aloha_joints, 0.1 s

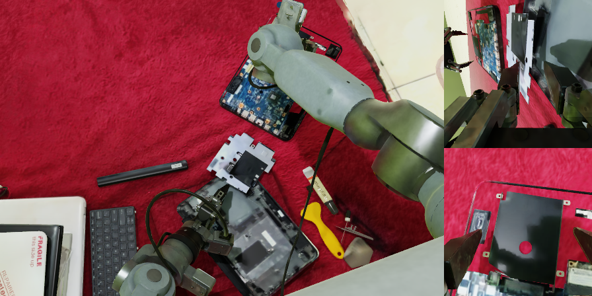R joints -21 80 -16 28 81 -9 44, 655 -313 36, 42 -37 -83, -65 -76 0, 90. L joints 65 -66 16 -73 80 -9 -5, 363 -43 44, 53 -68 -50, -31 40 -86, 23. Camera 107 56 1186, 29 -11 -95, -34 -94 0
[1.133, -1.158, 0.286, -1.281, 1.405, -0.161, -0.084, 0.23, -0.372, 1.402, -0.281, 0.493, 1.410, -0.156, 0.771, 0.89]

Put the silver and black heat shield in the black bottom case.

[1.083, -1.185, 0.297, -1.216, 1.410, -0.197, -0.100, 0.23, -0.372, 1.402, -0.281, 0.493, 1.410, -0.156, 0.771, 0.89]
